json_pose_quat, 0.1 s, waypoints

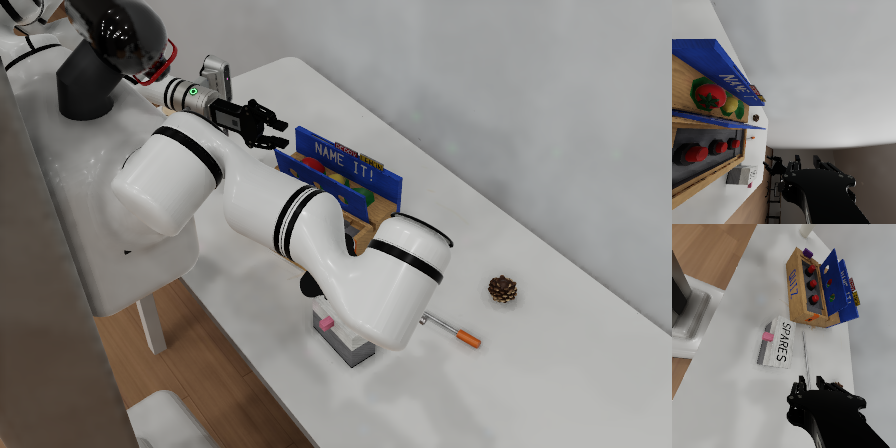R 297 -264 119, 46 32 -83, 85 9 51, 26. L 329 66 253, 34 -94 0, 0 0 100, 29. Camera -260 -773 1032, 46 55 -70, 76 -65 0
{"right": {"position": [0.297, -0.264, 0.119], "rotation": [0.078, 0.613, 0.733, 0.285], "gripper": 0.026}, "left": {"position": [0.329, 0.066, 0.253], "rotation": [0.695, 0.698, 0.124, 0.123], "gripper": 0.029}}

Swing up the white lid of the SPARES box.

{"right": {"position": [0.229, -0.243, 0.116], "rotation": [0.076, 0.604, 0.710, 0.355], "gripper": 0.025}, "left": {"position": [0.330, 0.066, 0.252], "rotation": [0.694, 0.699, 0.118, 0.127], "gripper": 0.030}}
